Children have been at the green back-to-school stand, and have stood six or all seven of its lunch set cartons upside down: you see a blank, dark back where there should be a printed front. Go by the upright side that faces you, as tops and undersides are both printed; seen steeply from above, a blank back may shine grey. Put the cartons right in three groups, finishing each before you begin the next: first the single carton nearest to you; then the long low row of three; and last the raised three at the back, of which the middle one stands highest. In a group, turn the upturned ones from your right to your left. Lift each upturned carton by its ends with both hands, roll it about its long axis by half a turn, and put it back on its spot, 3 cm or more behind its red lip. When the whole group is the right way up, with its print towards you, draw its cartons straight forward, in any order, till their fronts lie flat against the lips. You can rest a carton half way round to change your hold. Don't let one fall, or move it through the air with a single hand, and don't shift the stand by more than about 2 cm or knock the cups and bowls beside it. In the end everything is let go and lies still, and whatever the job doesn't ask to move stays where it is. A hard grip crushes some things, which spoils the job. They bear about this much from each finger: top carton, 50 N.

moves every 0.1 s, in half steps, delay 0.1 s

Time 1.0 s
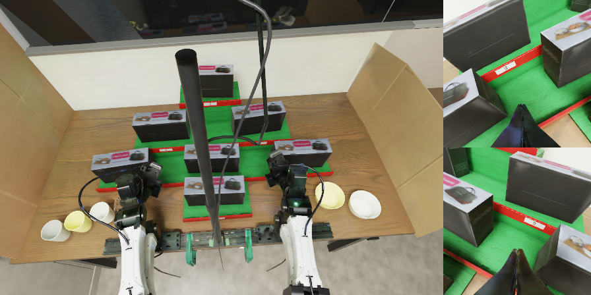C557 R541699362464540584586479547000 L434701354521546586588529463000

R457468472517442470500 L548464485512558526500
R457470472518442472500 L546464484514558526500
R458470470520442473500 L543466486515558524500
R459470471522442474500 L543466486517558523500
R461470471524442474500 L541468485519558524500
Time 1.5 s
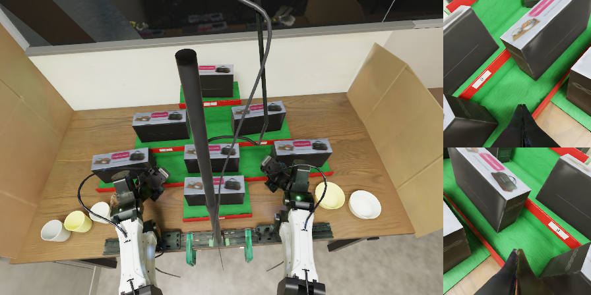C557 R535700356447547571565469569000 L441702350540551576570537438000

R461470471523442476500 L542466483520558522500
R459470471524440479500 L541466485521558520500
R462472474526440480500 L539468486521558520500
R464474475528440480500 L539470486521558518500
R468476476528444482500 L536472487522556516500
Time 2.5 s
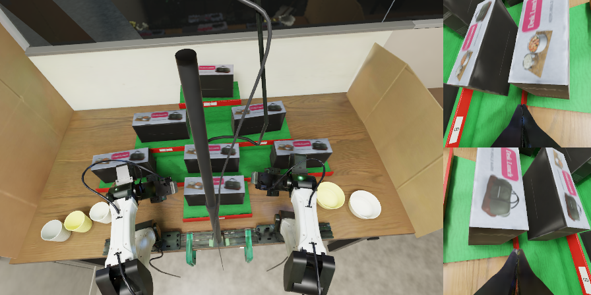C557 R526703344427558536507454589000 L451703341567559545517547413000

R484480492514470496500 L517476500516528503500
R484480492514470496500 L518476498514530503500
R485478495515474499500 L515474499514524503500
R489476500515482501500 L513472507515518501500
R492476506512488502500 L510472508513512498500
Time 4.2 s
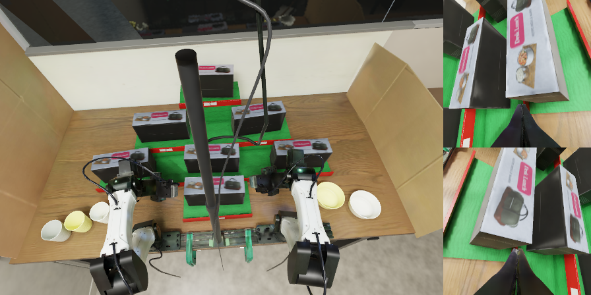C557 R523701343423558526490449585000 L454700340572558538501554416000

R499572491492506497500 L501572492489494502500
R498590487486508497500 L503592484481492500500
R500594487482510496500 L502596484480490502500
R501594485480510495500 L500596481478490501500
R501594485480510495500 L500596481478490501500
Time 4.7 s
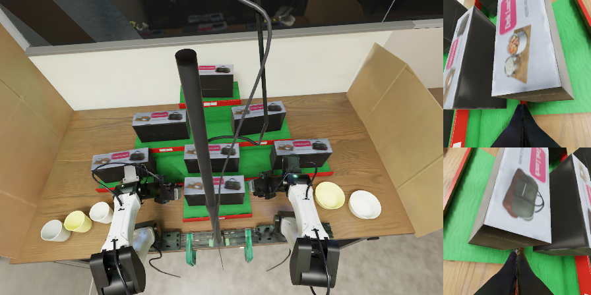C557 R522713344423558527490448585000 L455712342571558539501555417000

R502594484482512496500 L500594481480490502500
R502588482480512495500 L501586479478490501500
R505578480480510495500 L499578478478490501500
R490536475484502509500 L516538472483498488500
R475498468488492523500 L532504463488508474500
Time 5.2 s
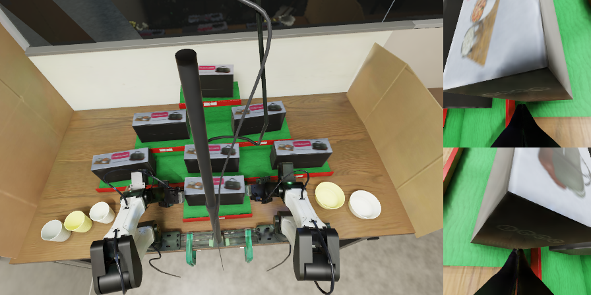C557 R521725343424560526492452588000 L456724341571559538503551414000

R460470465494484536500 L547476462494516462500
R452456462495480543500 L556462460496522456500
R456442469497480544500 L552448467501520456500
R457424472501480545500 L550430473503520455500
R459406473495484551500 L546412472497516448500
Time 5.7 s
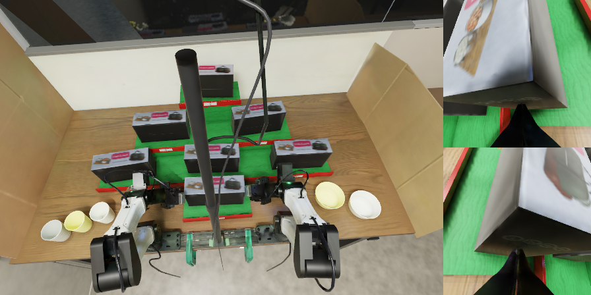C557 R519723342421556524493453588000 L458722340574556537504551414000

R463388478493488557500 L543394475491514442500
R465386484487490566500 L538392484489510435500
R470394487485494567500 L534400489489506430500
R474410491481496565500 L529418489487504430500
R477424492480498563500 L527432490483502433500
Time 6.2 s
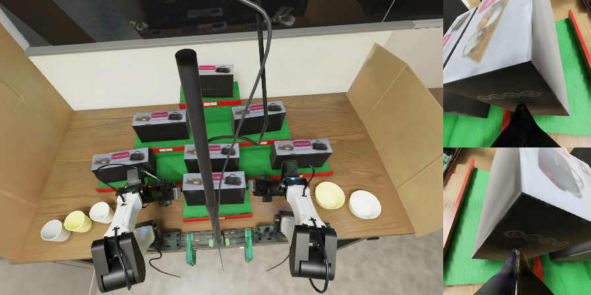C557 R519714341414546522505465594000 L458713339582547533517536408000

R482438496479498560500 L522442493484500437500
R486448497479500558500 L518448496485498442500
R485450499493500549500 L517452500496500452500
R485450501465512545500 L516454503465486449500
R483452500425524545500 L516456502428474445500
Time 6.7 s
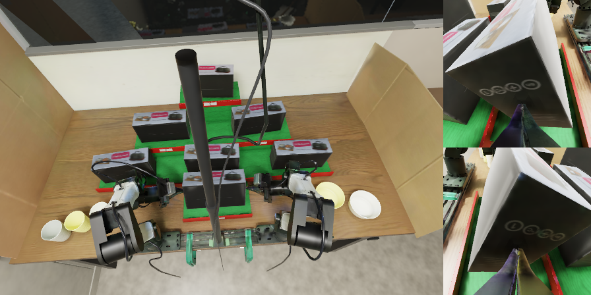C557 R519713341407533517513486598000 L458712338589535529525514404000

R486458497386532547500 L515460499390462438500
R485462495364536548500 L516464497369458433500
R485464495357538549500 L516466497358454429500
R486466497353540550500 L516468497353454429500
R486466497351540549500 L516468497351454428500
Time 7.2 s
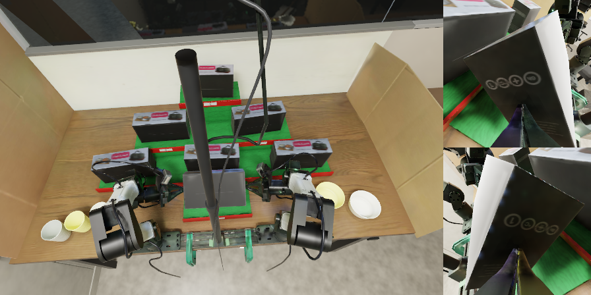C557 R519711341407531517533559574000 L459710339590533529544442432000

R487468495350540547500 L514470496351454430500
R487470495350540547500 L514472496350454432500
R487470495350540547500 L515472495348454432500
R487468495350540547500 L515474495349454430500
R486468493349538549500 L515474495349454430500
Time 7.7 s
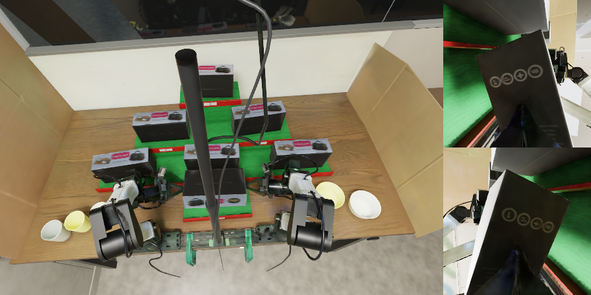C557 R519711341407531517530595487000 L458710339590533529529406518000

R486468493350538547500 L515474493349454430500
R485468495350538547500 L517474493349456430500
R485468495392528541500 L518474491389468442500
R486468493432516536500 L518474491431480455500
R486468493467508529500 L518474491465490467500
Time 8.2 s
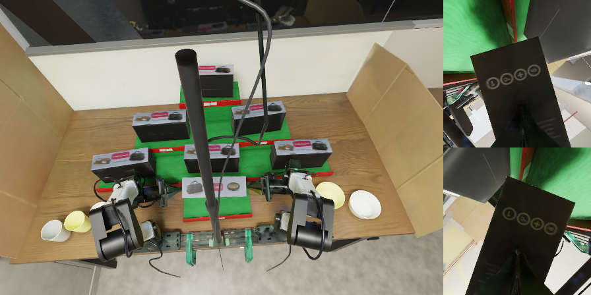C557 R519711341407532517508563423000 L458710340590533529496440580000

R486468493484502526500 L519474490483496471500
R486466493493502525500 L519474490490498473500
R485466495498500525500 L519474490494498475500
R485468495498500525500 L519474490494500475500
R485468495500500523500 L519474490496500475500
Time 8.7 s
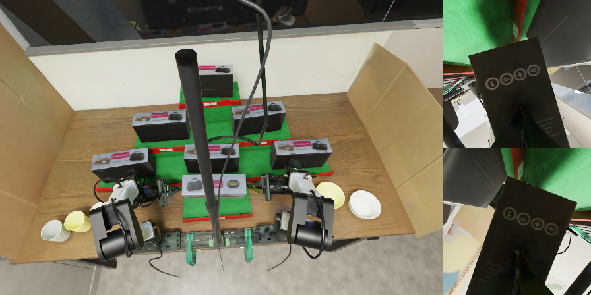C557 R519711341407532516504555417000 L458710340590533529491448585000

R486468493500498523500 L519474490498500476500
R484466492500498523500 L519476490498500476500
R486466493502498524500 L519476490497500478500
R486468493503498522500 L519476490497500478500
R486468493503498522500 L519476490497500478500
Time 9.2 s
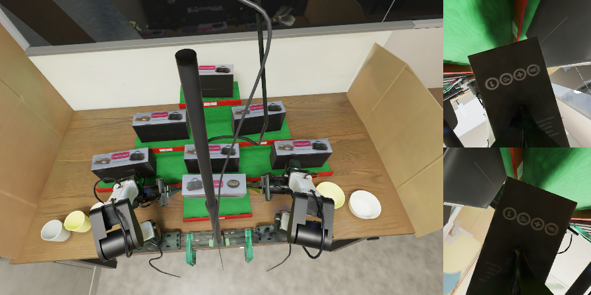C557 R519711341407532516504554416000 L458710340590532529491449585000

R485468495505498523500 L519476488500500477500
R485468495505498523500 L519476488499502478500
R485468495503498522500 L517476487499502478500
R485468495503498522500 L517478487499502478500
R485468495503498522500 L517478487499502478500
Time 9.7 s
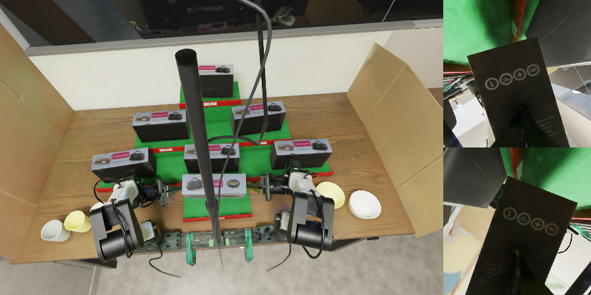C557 R519710341406531516504554416000 L458710340590532530490449585000

R485468495503498522500 L519478490499502478500
R485468495503498522500 L519478490499502478500
R485468495503498522500 L519476490499502478500
R484476497495496520500 L520486486488504481500
R482486498486494516500 L522494485478506484500
R480500495479494516500 L525510477471506486500
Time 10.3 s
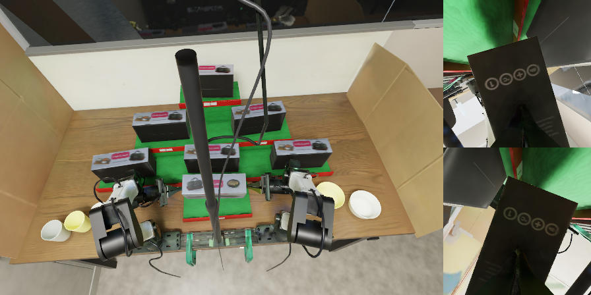C557 R519711341406532515504552415000 L458710340590533528490452587000

R478512490476494515500 L525522471469506485500
R477520486477496517500 L525532471472504484500
R479522482481496519500 L525534473476504483500
R479522476482498521500 L525530471479504482500
R478510471484498520500 L525516473483502481500
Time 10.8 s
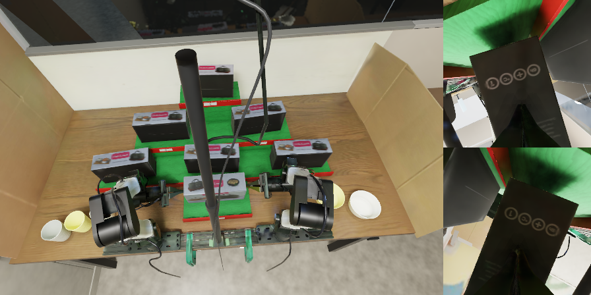C557 R519719344407535512506544411000 L458718339590538522494462592000

R479504469488498517500 L523510472486502485500
R481502470488496515500 L521508471488502485500
R483506469489496513500 L521510471488502487500
R483506469490496511500 L519510471488502487500
R485506471492498510500 L518508472489500488500
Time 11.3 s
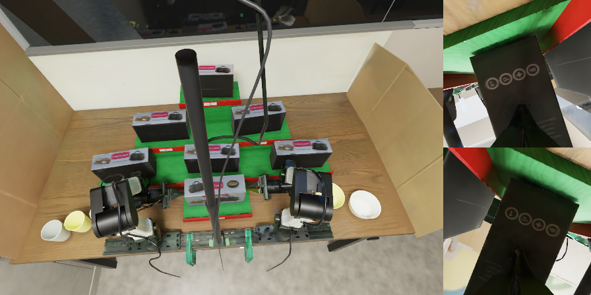C557 R519722343408537510506540409000 L458722338589541520495464593000

R487508472492498510500 L516510474489500490500
R487510472490498509500 L516510474489500490500
R487508470490498509500 L516510472489500490500
R487506470490498509500 L517508470486500491500
R488506468491498507500 L515508469486502491500
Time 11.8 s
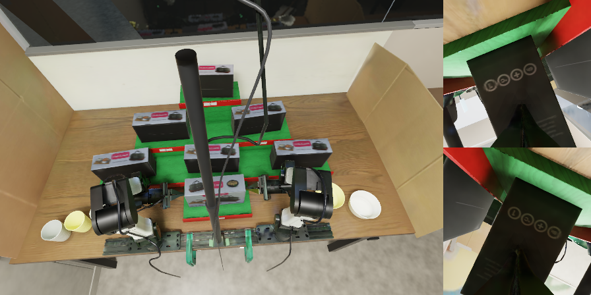C557 R519723343408537510507542409000 L458723339589540521495463593000

R488506468491498507500 L516508467486502491500
R488506468491498507500 L515508469486502491500
R488506468491498507500 L515508469487502493500
R488506468491498507500 L515508469487502493500
R488506468491498507500 L515508469487502493500
R499512478492500499500 L504514476489500500500
R510520489494502492500 L493522485490498509500
R521526501498504482500 L481530493492496516500
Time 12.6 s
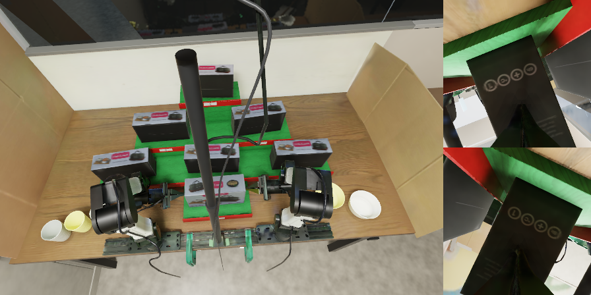C557 R519723343408537510506541409000 L458723339589540521495464593000

R530534511500504475500 L470536500492494523500
R523532506495502471500 L479534493502508524500
R515524499488500473500 L488530487512522521500
R511522493480500474500 L494526487521532518500
R508518494478502473500 L496524486530536517500
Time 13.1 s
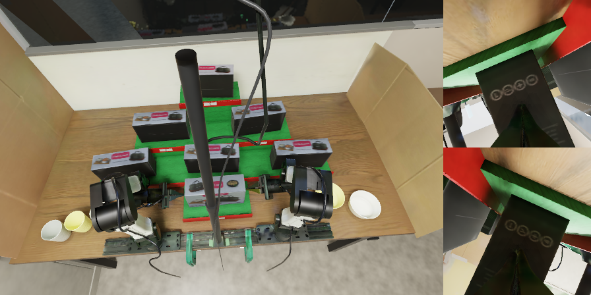C557 R521726343413548508512536407000 L456727339587547517504461592000

R510520497478504471500 L496522486535540516500
R511518498478504471500 L497520484537542515500
R512520496476506472500 L496520486537542515500
R512522496475506474500 L496520486539542516500
R512524496475506474500 L496522486537542515500
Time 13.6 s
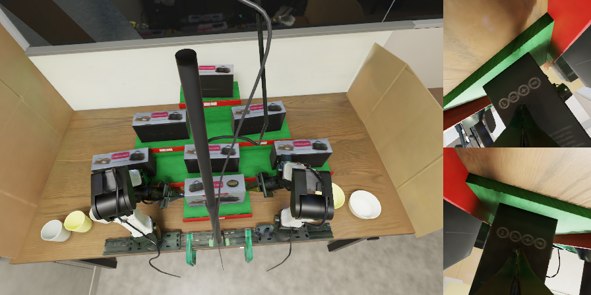C557 R521728343420560500516521404000 L456728339586550508527442577000

R512522496473506474500 L495522483537542515500
R513522494473504474500 L495522483535544515500
R513522494474504472500 L495520483535544515500
R512522496474504472500 L495522485535544515500
R514522496474506472500 L495522485535542515500
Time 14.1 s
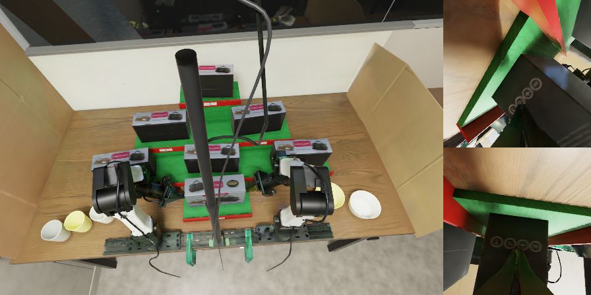C557 R521729343427568490518504402000 L456730339583555500547429552000

R513520498474506472500 L493520489537540515500
R511518498474506472500 L494516494537538515500
R509518499474506472500 L494512498540538514500
R509518499474506472500 L495510502542538513500
R511518498474506472500 L495510502542540513500
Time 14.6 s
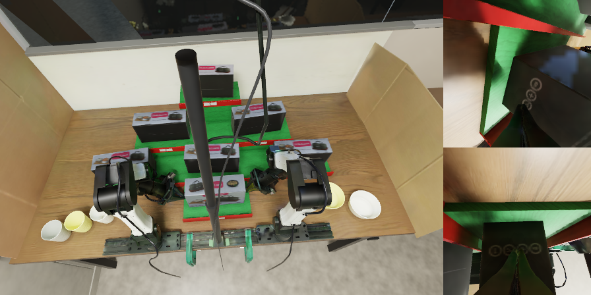C557 R520730343436574479517486402000 L456732338579561494560424523000

R513520498476506472500 L496510501542540513500
R514518496483506477500 L494508500532530511500
R514516496490504481500 L492508497520518509500
R514512496495504485500 L492506497512510508500
R514512496496502488500 L492506497508506507500
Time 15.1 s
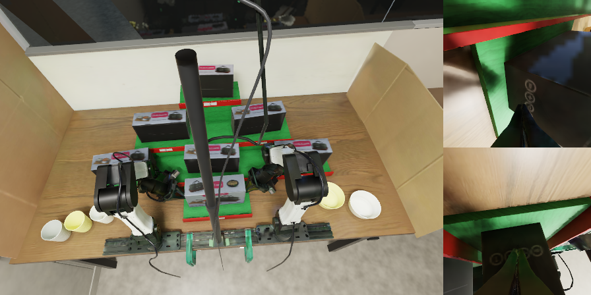C557 R520731343442577473513476404000 L457732339576564492564424502000

R512512496497502490500 L492504497506506506500
R512510496497502490500 L492506497506504506500
R510510495498502493500 L494504498504504506500
R508508496 L497502497
R504506495 L498502495
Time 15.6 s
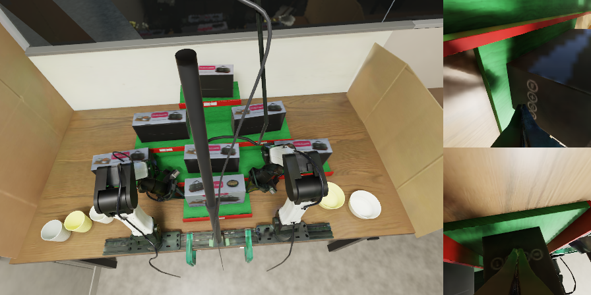C557 R522732343445579472512475404000 L456733339574567493567425498000

R501504496 L499502496
R501502496
R501502496
R501502496
R499502496
R499502496
R501502496
hold
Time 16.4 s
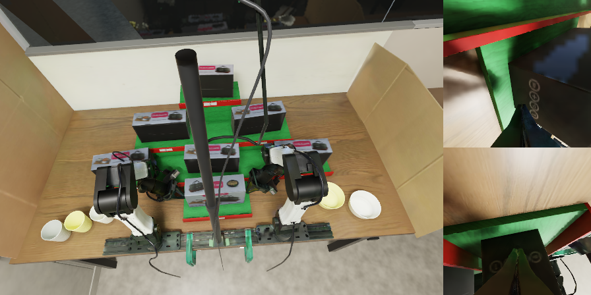C557 R522733343445579472511474404000 L456733339574567493567426497000

hold
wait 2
R496502501504500495500 L506508494503502503500
R492506504508500490500 L510516491506506508500
R477490505506502502500 L521498495503504497500
R463470504501504515500 L530480500498498482500
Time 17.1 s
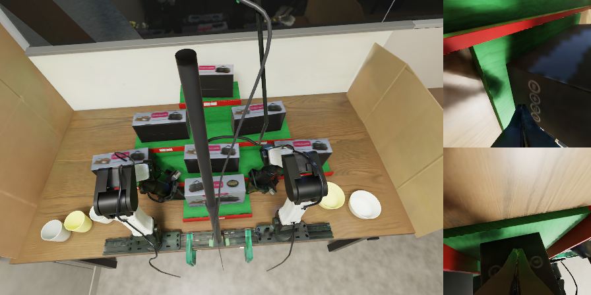C557 R521734342447580473512475404000 L457734338572568493568427491000

R451456506500504530500 L536466506497494471500
R440448508499504540500 L543456509498494463500
R445450487499504538500 L539462486497494467500
R447452464496504537500 L535466466495494471500
R448452448496504537500 L536466453495494471500
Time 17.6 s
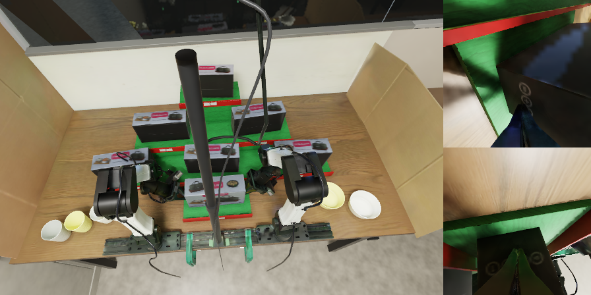C557 R519733340445579473511474404000 L459733336575566493565425492000

R448452448496504537500 L533466454497494471500
R450452457496504537500 L532466463497496471500
R447452475497504537500 L531466479497496471500
R447452481497504537500 L530466487499494472500
R447450481497504537500 L530466487499494472500
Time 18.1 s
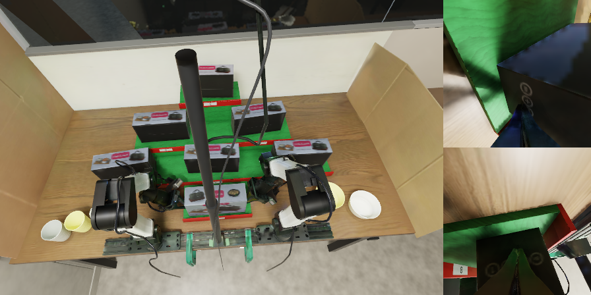C557 R520733332445579472510473404000 L459733328575566492566425493000

R448452479496502537500 L531466485499494472500
R449452482496502537500 L530466487497494471500
R449452482496502537500 L530466487497494471500
R450452480496502537500 L531466485498494470500
R450452480496502537500 L530466487498494470500
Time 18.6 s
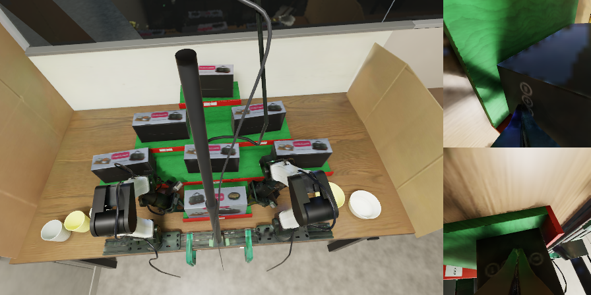C557 R520733329445579473510474404000 L460733325574566492566425492000

R450452486496502537500 L531466492498494470500
R449452488494502536500 L530466494497494471500
R448452490494502536500 L529468495495494471500
R448454490494502536500 L531468496495494471500
R448454490493502538500 L531468496495494471500
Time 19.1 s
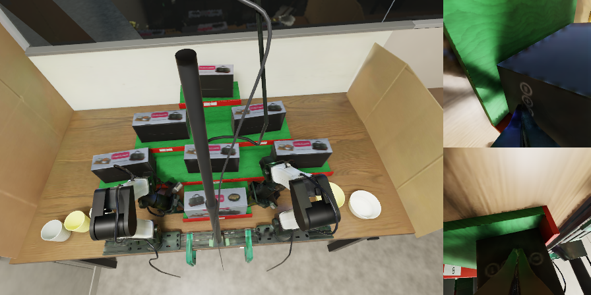C557 R520733328445579474509475404000 L460733324575566493566425491000

R448454490493502538500 L531468496495494471500
R448454490493502538500 L531468496495494471500
R448454490493502538500 L531468496495494471500
R469470491494502523500 L517480495495496483500
R489486494497502509500 L503494497498498495500
R510502497499502496500 L488508498499500508500
R528516499502502484500 L475520498500502519500
R538502513514500486500 L475500517510508520500
R546486533524498492500 L478476539519512519500
